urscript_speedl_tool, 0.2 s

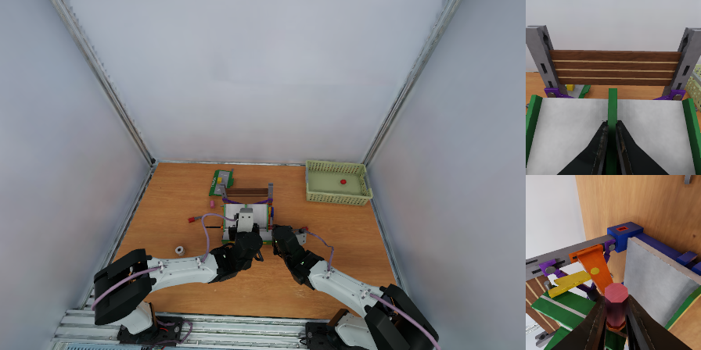R 49 767 367, -25 53 81, -1 84 -55, 16. L -61 707 390, -1 20 98, 100 1 1, 7. Camera 895, 0 77 63, 100 0 0

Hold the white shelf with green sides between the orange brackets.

speedl(in_tool([0.000, -0.004, 0.001, 0.03, 0.02, -0.03]), a=5) # right
rq_move(255) # right
speedl(in_tool([-0.001, -0.001, 0.002, 0.01, -0.04, 0.01]), a=5) # left
rq_move(255) # left
